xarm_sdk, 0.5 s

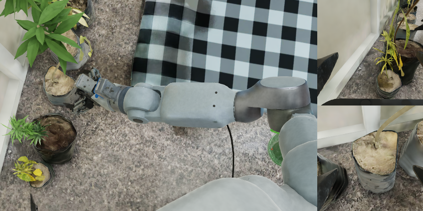R 530 84 131, 62 53 -59, 65 -76 0, 101. L 298 340 228, 93 -24 -28, -26 -97 -1, 101. Camera 115 4 1329, 20 -10 -97, -47 -88 0
right.set_servo_cartesian([530.3, 83.8, 131.3, -179.7, -54.2, 40.0])
right.set_gripper_position(845)
left.set_servo_cartesian([298.1, 339.7, 228.2, -177.6, -73.7, -17.1])
left.set_gripper_position(850)

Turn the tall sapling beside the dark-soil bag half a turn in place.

right.set_servo_cartesian([562.9, 108.2, 101.4, -179.7, -54.2, 39.8])
right.set_gripper_position(850)
